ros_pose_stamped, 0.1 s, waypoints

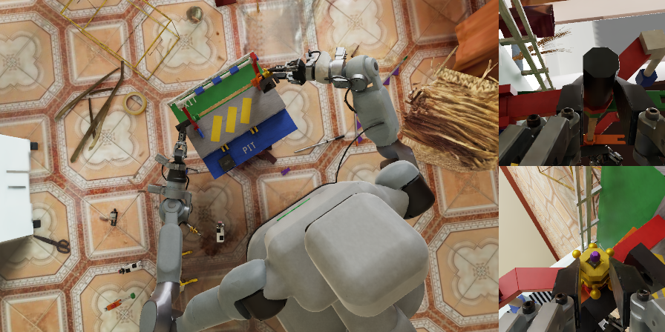R 497 -185 419, 60 68 -41, -58 2 -81, 22. L 508 168 417, 74 -67 11, -14 0 99, 22. Camera 223 91 1533, 4 -3 -100, -56 -83 0
right_pose: {position: {x: 0.4970, y: -0.1850, z: 0.4186}, orientation: {x: -0.697, y: 0.471, z: -0.070, w: 0.536}}
right_gripper: {position: 0.0220}
left_pose: {position: {x: 0.5084, y: 0.1683, z: 0.4173}, orientation: {x: 0.623, y: 0.243, z: 0.334, w: 0.664}}
left_gripper: {position: 0.0218}

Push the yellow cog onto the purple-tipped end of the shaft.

right_pose: {position: {x: 0.4973, y: -0.1848, z: 0.4200}, orientation: {x: -0.695, y: 0.474, z: -0.072, w: 0.536}}
right_gripper: {position: 0.0302}
left_pose: {position: {x: 0.5086, y: 0.1686, z: 0.4177}, orientation: {x: 0.623, y: 0.243, z: 0.334, w: 0.664}}
left_gripper: {position: 0.0349}
